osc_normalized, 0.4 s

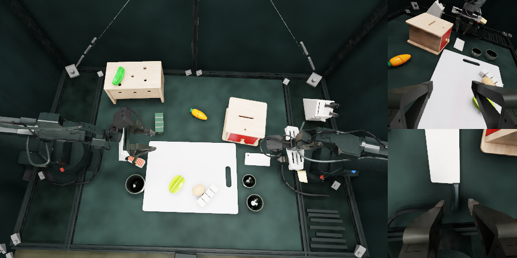R 33 -332 46, 2 21 -98, 100 -2 2, 36. L 26 136 173, 7 -90 -42, -95 -18 24, 55. Camera -212 0 860, 38 0 -92, 3 -100 1

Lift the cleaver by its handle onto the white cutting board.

[0.008, -0.005, 0.000, -0.001, -0.017, 0.007, -0.24, 0.000, 0.000, 0.000, 0.000, 0.000, 0.000, -1.00]
